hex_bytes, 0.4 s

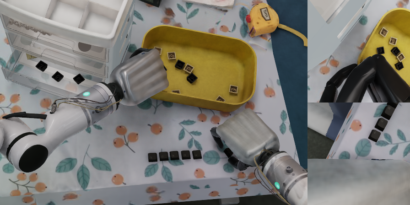R 246 859 288, -21 97 -11, -56 -3 83, 25, tips -11 98 112, -27 120 138, -27 80 81, -39 88 64, -56 85 55. L 65 819 430, 4 92 38, 92 -19 35, 3, tips 1 100 105, 23 108 136, 24 80 83, 37 88 66, 53 88 56. Camera 866, 10 90 41, 99 -11 0

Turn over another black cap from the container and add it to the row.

8167FE7FF7D9BAD7EDB2C800800800800800800800800800800800800800800800800800800800800800FFF800800800800800800800800800800800800800800800
